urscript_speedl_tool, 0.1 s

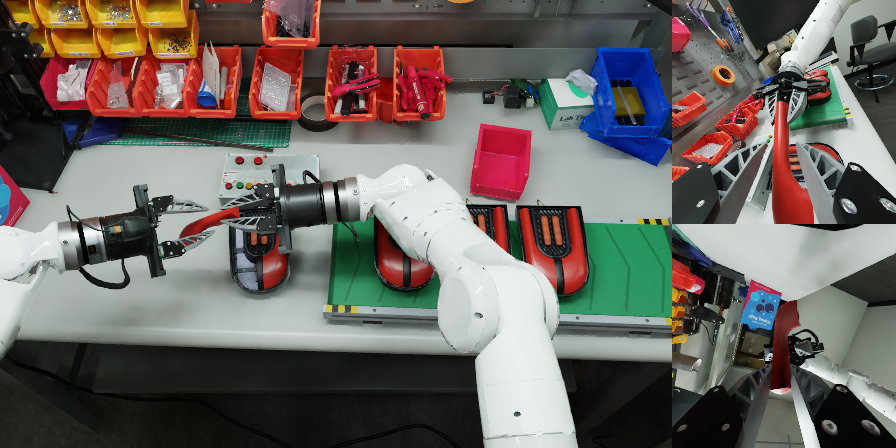R -203 760 537, -100 4 -9, 9 31 -95, 18. L -244 781 536, 88 29 37, 20 48 -86, 33. Camera 965, -3 83 56, 100 4 0

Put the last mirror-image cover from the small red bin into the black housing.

speedl(in_tool([0.000, 0.000, 0.000, 0.00, 0.00, 0.00]), a=5) # right
rq_move(243) # right
speedl(in_tool([0.000, 0.000, 0.000, 0.00, 0.00, 0.00]), a=5) # left
rq_move(153) # left
